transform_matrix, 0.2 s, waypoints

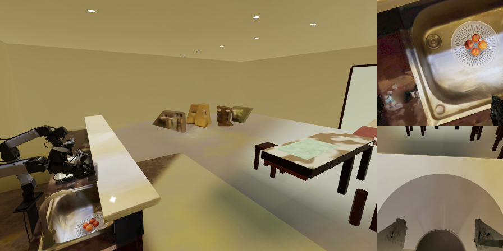R 541 -119 358, 86 33 -40, 36 -93 0, 61. L 278 270 305, 47 -3 -88, -4 -100 1, 94. Camera 849 -1144 848, 23 94 -24, 97 -24 0
right matrix: 0.371 0.355 0.858 0.541 0.139 -0.935 0.327 -0.119 0.918 -0.002 -0.396 0.358; gripper: 0.061
left matrix: 0.881 -0.035 0.472 0.278 -0.025 -0.999 -0.027 0.270 0.473 0.012 -0.881 0.305; gripper: 0.094

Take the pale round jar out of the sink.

right matrix: 0.326 0.331 0.886 0.563 0.097 -0.944 0.317 -0.050 0.940 -0.017 -0.340 0.363; gripper: 0.056
